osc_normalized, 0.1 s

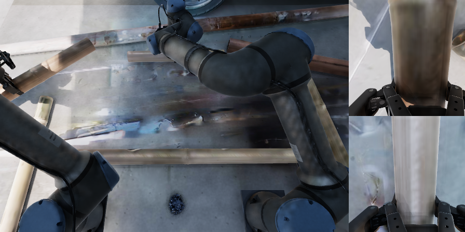R 767 -11 41, -1 -1 -100, 100 1 -1, 52. L 540 758 81, 0 -1 -100, -75 -66 1, 67. Camera 77 2 848, 38 0 -92, 0 -100 0

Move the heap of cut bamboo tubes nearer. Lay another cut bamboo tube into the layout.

[-0.001, -0.001, 0.126, 0.000, 0.000, 0.000, 0.72, -0.003, -0.002, 0.039, 0.000, 0.000, 0.000, 0.38]
